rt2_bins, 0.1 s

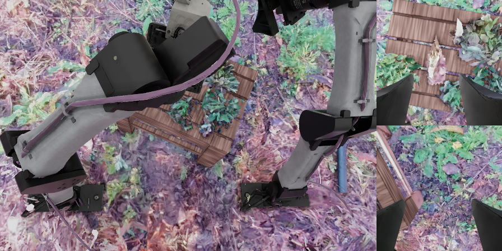R 410 -225 292, 44 48 -75, 66 -74 -9, 87. L 248 -2 344, 71 -14 -69, -25 -97 -6, 61. Camera -19 10 850, 27 -6 -96, -2 -100 6

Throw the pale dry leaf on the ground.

0 128 128 128 128 128 128 0 130 128 119 128 132 137 76
